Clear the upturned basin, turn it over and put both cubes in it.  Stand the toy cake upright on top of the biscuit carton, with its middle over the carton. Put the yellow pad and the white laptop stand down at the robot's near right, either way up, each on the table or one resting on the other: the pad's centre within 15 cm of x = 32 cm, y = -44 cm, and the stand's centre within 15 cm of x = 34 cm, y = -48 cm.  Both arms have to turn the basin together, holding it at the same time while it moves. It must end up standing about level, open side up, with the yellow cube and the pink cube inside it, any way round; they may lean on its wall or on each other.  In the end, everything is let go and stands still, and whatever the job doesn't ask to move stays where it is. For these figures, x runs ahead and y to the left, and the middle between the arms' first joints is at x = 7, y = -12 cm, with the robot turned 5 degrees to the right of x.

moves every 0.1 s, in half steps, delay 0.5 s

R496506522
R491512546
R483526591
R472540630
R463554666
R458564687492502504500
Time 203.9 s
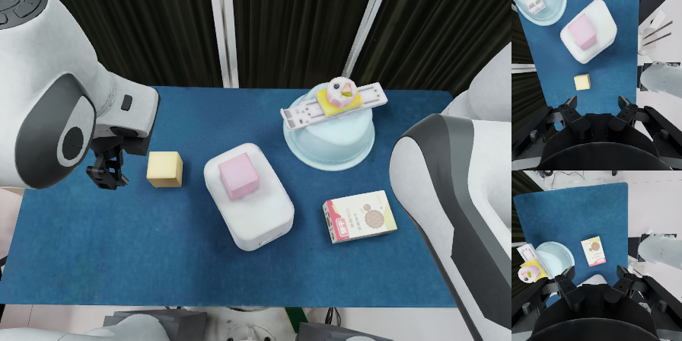C569 R565644295501600499491499400085e554560179 L443644307498600501487501401085e429561188

R457570699491502506500
R456572703491502506500
R456570703494502505500
R455566700494502505500
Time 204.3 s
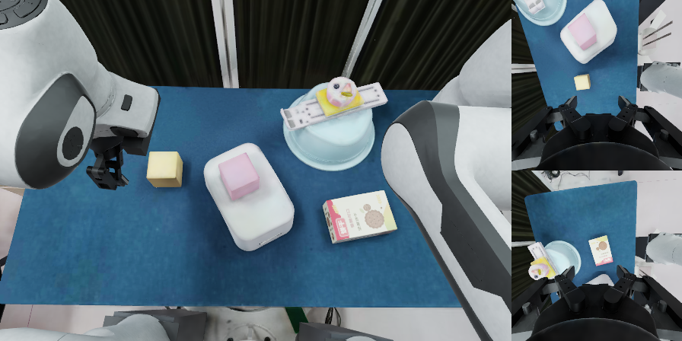C569 R563646307503600503492504400085e554556190 L443644307498600501487501401085e429561188

R457560691496502505500
R461556682
R469546651
R476538621
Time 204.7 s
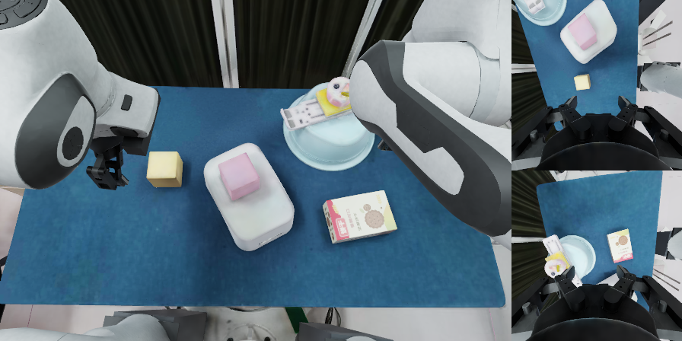C569 R558654334502600502492502400085e556553218 L443644307498600501487501401085e429561188

R487526575
R493514540
R498504516
R499500504
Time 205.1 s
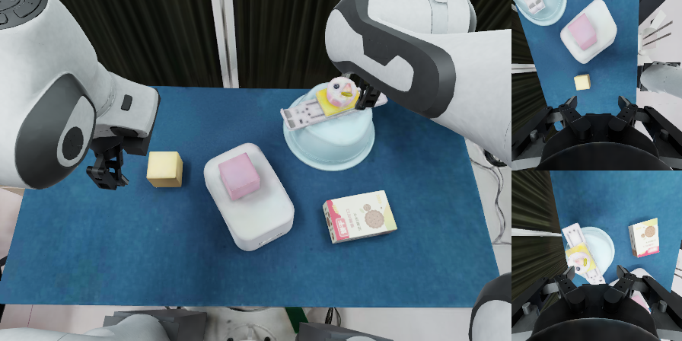C569 R553661359500600502492502400085e557559243 L443644307498600501487501401085e429561188

hold
R500504500
R500506503
R502508504
